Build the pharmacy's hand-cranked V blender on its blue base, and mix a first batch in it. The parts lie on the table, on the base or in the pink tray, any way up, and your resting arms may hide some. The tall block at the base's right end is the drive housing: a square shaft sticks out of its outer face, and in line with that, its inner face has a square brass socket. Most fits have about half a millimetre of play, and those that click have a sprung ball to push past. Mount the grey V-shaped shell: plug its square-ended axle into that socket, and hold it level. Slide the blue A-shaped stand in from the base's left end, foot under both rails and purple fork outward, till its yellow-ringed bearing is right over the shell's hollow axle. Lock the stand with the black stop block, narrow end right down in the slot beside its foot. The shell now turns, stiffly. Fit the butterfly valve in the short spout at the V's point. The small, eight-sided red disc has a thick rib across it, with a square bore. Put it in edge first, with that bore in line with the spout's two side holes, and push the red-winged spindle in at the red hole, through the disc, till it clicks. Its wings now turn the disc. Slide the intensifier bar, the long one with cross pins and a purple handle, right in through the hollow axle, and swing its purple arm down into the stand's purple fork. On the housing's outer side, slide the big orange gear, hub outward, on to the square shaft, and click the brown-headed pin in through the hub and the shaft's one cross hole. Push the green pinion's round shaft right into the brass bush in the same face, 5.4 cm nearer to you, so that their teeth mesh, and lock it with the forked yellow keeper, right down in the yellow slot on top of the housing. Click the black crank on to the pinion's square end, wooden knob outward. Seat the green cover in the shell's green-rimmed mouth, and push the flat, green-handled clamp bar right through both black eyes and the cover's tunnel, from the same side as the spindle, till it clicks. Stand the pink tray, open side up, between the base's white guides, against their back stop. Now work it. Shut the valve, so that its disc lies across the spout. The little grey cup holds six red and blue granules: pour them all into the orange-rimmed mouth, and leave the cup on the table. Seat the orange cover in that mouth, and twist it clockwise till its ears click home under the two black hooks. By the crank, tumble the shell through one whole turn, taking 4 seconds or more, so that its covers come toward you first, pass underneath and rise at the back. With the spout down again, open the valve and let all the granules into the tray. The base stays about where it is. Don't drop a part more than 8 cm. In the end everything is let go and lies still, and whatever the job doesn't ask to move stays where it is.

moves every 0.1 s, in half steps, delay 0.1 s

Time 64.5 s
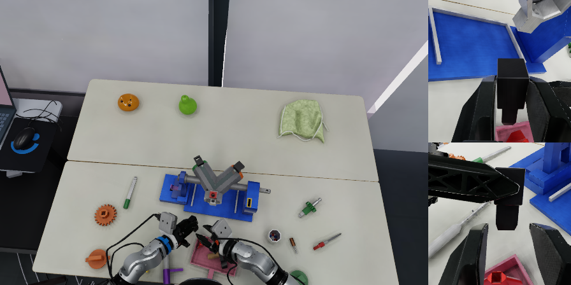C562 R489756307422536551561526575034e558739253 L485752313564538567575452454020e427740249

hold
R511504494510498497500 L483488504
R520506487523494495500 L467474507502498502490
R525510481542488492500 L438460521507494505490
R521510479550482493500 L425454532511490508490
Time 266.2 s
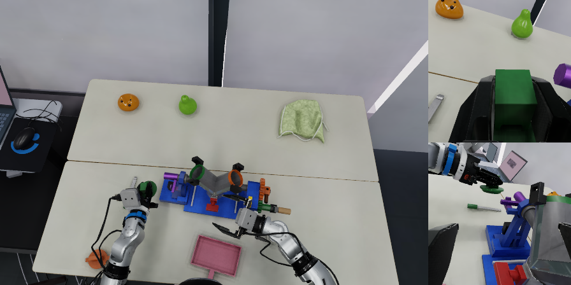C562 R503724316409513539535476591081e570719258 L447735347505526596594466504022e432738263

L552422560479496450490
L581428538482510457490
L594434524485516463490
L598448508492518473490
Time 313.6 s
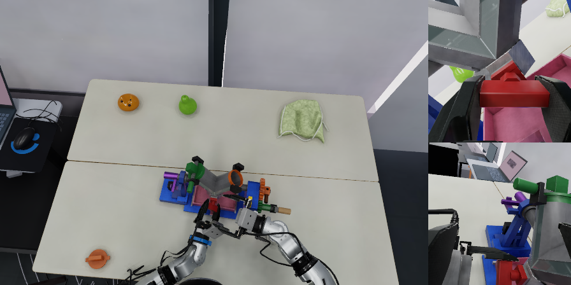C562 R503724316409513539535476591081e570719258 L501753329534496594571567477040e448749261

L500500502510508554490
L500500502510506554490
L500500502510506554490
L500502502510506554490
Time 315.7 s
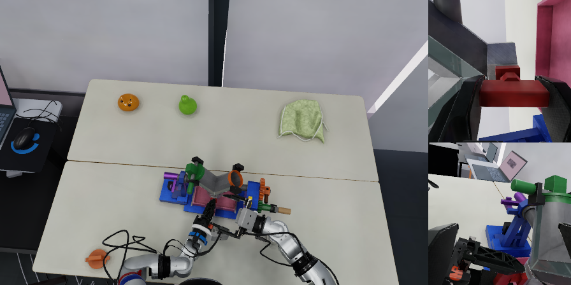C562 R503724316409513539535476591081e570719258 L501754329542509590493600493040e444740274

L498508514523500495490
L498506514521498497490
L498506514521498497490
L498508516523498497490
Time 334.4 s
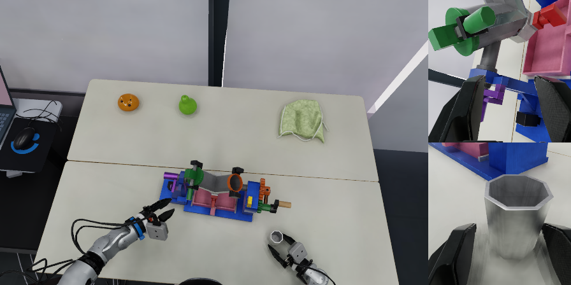C562 R554772301436526573575501566053e556742234 L464740321571538559506580441034e416703257

R559438482509502495500 L358578473442482538500
R550402505518498486500 L357564457443482534500
R535376521529494480500 L356556449443480530500
R498358540543488468500 L356544433443480528500
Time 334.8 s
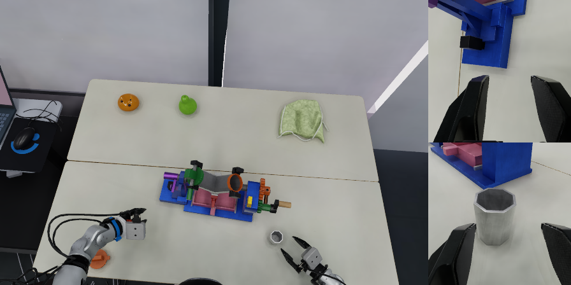C562 R562759300436525573573490568053e561738231 L440752314553571546497555417033e416699254

R470356550550486463500 L357534425444478526500
R437366558554484459529e521478511 L366520420448480523500
R421374559557484458529 L377512417450480521500
R405402555552484459517 L392508420457482518500
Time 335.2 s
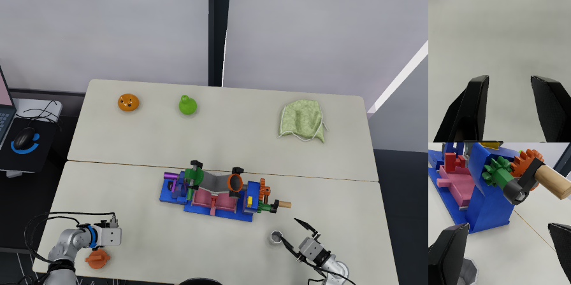C562 R553736309433518572560455566079e565735233 L419757301539589524500526403033e416698253

R402422550548488460500 L402504421461482517500
R405452545539492467500 L421510432468484514500
R407472539532494472500 L434516440472486510500
R421496531523496481500 L454526455481490507500
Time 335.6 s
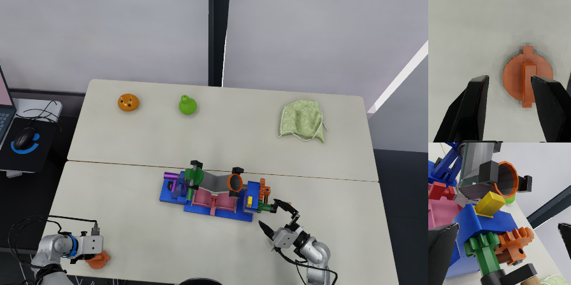C562 R533725318430514570542428556081e565735240 L405760289530595507506505400033e415700254

R430510524518498484500 L464528469487492506500
R447516517512500490500 L477520480491494505500
R458516512509500493500 L482510485493494505500
R478506509507502497500 L484502486495496507500
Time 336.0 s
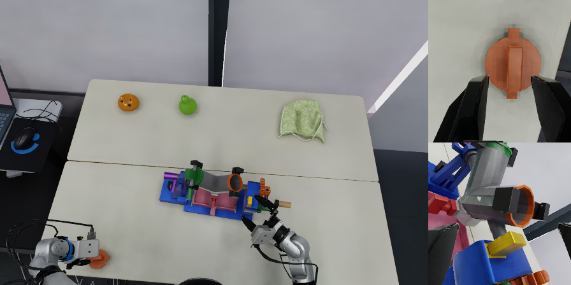C562 R524728320430514570538424553081e562738243 L403762287530595505508502400033e415702254

R493498507506502499500 L486500488495496505500
R501490506506502499500 L485500490495496505500
R503490507 L485500490497496506500
R503490507 L491500493
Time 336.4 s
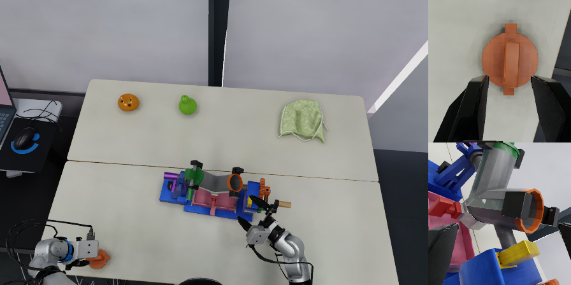C562 R522729320430514570537424553081e562738244 L402762287528596504509501400033e415702254

R505490507 L495500495
R505492505
R504494503
R502496502
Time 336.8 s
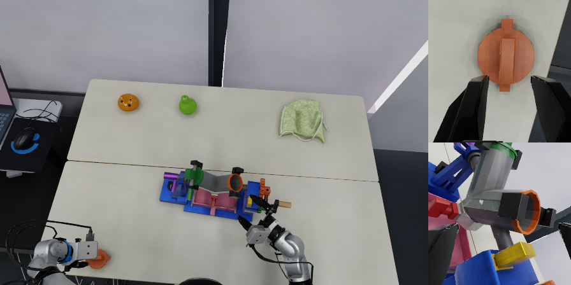C562 R523729320430513570538423551081e561738244 L402763286528596503509500400033e415702254

hold
hold
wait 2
L506518503500502500500
L511538506
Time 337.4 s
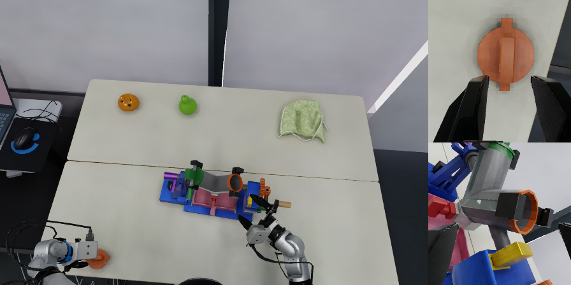C562 R523728320430512571538422551081e561738244 L402763286527596504510501400033e415703254

L514546504
L514544502
L512534500
L512528500
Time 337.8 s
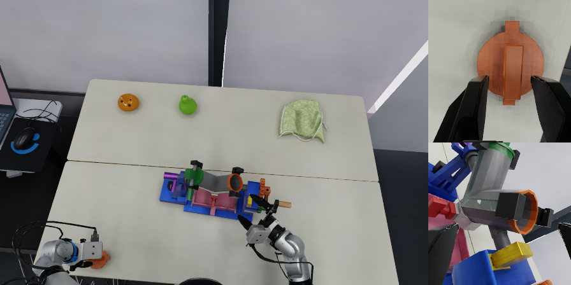C562 R523728320430512571538422551081e561738244 L404770287527596504509501400033e415705255

L508518497498502498467
L507510497498502498467
L504506499498500498481
L504504499498500498489
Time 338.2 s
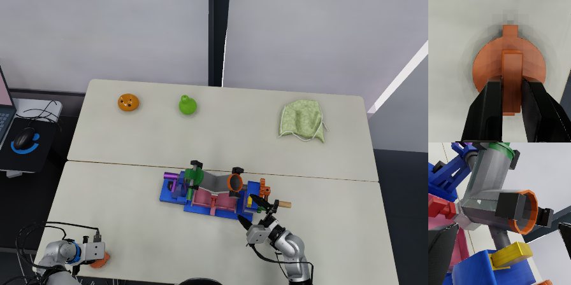C562 R523728320430512571538422551081e561738244 L404771287527596503509501400013e415706255

L504504499498500498489
L504504499498502498489
L506504499
L504504499
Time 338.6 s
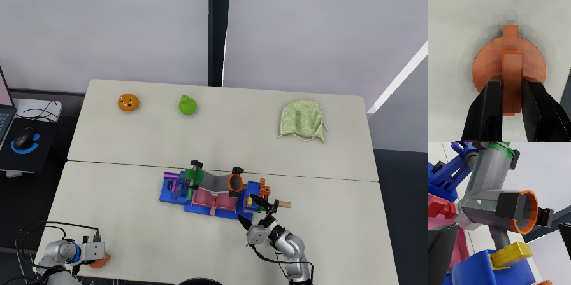C562 R523728320430512571538422551081e561738244 L404772287527596503509501400013e415707255

L504504499
L504504499
L504504499
L504504499
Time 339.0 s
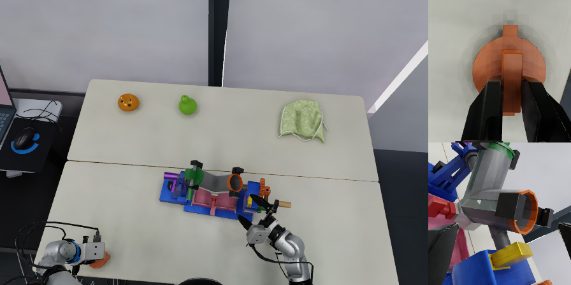C562 R523728320430512571538422551081e561738244 L404772287527596503508501400013e415706255

L504504499
L504504499
L504482501
L504462501502500500490
L529462506502506500490
L554472516504510499490
L584492518503516496490
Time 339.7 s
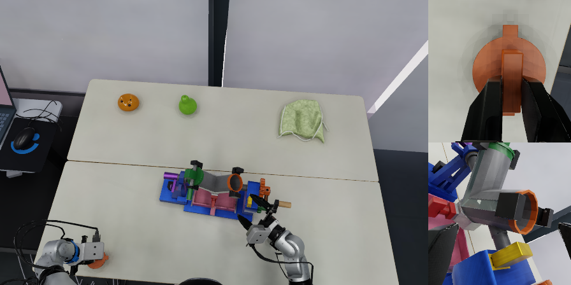C562 R523728320430512571538422551081e561738244 L408767287527596502506501400013e415701254

L592498517500518498490
L608498520500522500490
L616498523502526500490
L624496524502528500490
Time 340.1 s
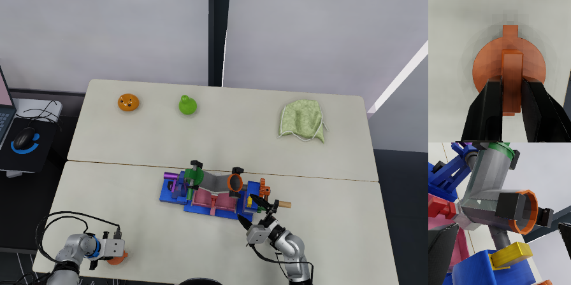C562 R523728320430512571538422551081e561738244 L425767289528596498494500400013e416698254

L628496525502528500490
L632494523502528500490
L630494521502528502490
L630492523504530503490
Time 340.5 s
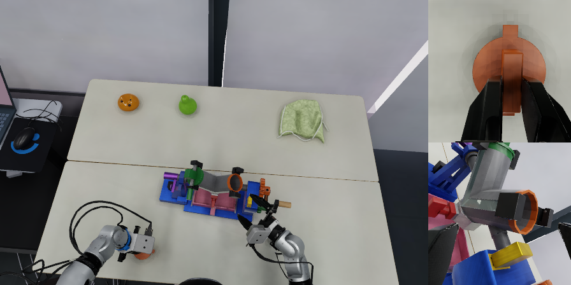C562 R523728320430512571538422551081e561738244 L448767294529596494478500402013e417704260

L634492523504530503490
L634492525503530505490e560574589
L630496521501528504490e580560592
L624494524503526505490
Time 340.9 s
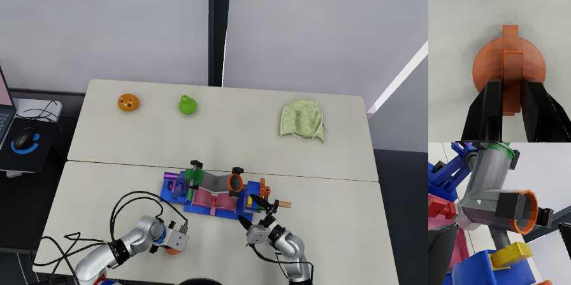C562 R523728320430512571538422551081e561738244 L473767297528595487459500409013e426715274

L615492529506524503490
L606496523504522503490
L596496522504520503490
L576502519504516501490
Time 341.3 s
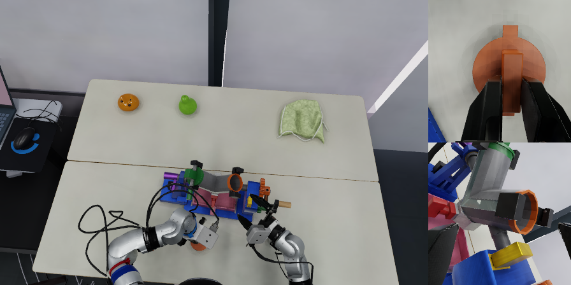C562 R523728320430512571538422551081e561738244 L494767300524596484446499416013e443720286

L560508517504514499490
L534518513504508499490e531496511
L521522511506506499490e517496507
L511512506505504497490
